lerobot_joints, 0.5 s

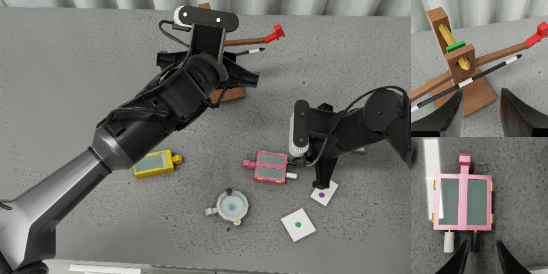R joints 10 95 -66 30 57 -86, 316 -138 55, 11 43 -90, 99 -12 6, 20. L joints -46 99 -98 32 50 -41, 404 22 214, 75 -16 -64, -22 -98 -1, 30. Camera -1 -5 715, 46 7 -88, 6 -100 -4
{"right_j1.pos": 9.5, "right_j2.pos": 94.5, "right_j3.pos": -65.7, "right_j4.pos": 30.5, "right_j5.pos": 57.4, "right_j6.pos": -86.2, "right_grip.pos": 20, "left_j1.pos": -45.8, "left_j2.pos": 98.7, "left_j3.pos": -98.2, "left_j4.pos": 31.5, "left_j5.pos": 50.3, "left_j6.pos": -40.7, "left_grip.pos": 30}

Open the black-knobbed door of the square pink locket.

{"right_j1.pos": 9.2, "right_j2.pos": 95.7, "right_j3.pos": -65.9, "right_j4.pos": 33.1, "right_j5.pos": 59.0, "right_j6.pos": -86.4, "right_grip.pos": 19, "left_j1.pos": -35.1, "left_j2.pos": 93.8, "left_j3.pos": -78.3, "left_j4.pos": -26.0, "left_j5.pos": 35.0, "left_j6.pos": 38.7, "left_grip.pos": 30}
